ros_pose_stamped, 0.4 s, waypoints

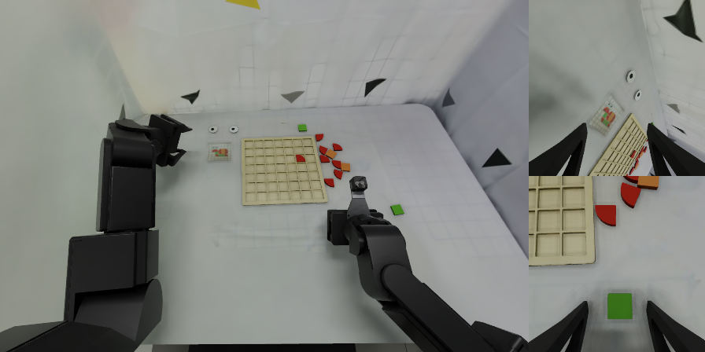R 411 -160 20, 55 1 -84, 1 -100 0, 57. L 600 232 80, 60 -36 -71, 62 -36 70, 59. Base. Camera 220 24 555, 50 0 -87, 0 -100 0
right_pose: {position: {x: 0.4108, y: -0.1595, z: 0.0196}, orientation: {x: -0.959, y: -0.004, z: -0.284, w: 0.003}}
right_gripper: {position: 0.0572}
left_pose: {position: {x: 0.6002, y: 0.2319, z: 0.0801}, orientation: {x: 0.802, y: 0.462, z: 0.187, w: 0.330}}
left_gripper: {position: 0.0590}
base: {forward: 0.0000, left: 0.0000, turn_left: 0.000}

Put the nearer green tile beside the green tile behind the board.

right_pose: {position: {x: 0.4132, y: -0.1606, z: 0.0170}, orientation: {x: -0.958, y: -0.005, z: -0.288, w: 0.003}}
right_gripper: {position: 0.0570}
left_pose: {position: {x: 0.6004, y: 0.2316, z: 0.0803}, orientation: {x: 0.802, y: 0.462, z: 0.187, w: 0.331}}
left_gripper: {position: 0.0598}
